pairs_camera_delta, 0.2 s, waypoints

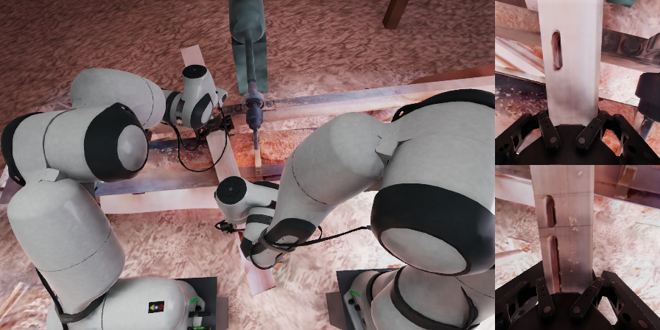R -5 213 902, 9 45 89, 96 -28 5, 79. L -119 -107 1063, 8 44 89, 95 -29 6, 83. Camera 910, -9 -45 -89

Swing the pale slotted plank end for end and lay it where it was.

R: position x=+0 y=-1 z=-2 rotation rx=+0.2 ry=-0.1 rz=-0.6 grip=+11 | L: position x=+2 y=+2 z=+0 rotation rx=-0.3 ry=+0.1 rz=-0.4 grip=+7
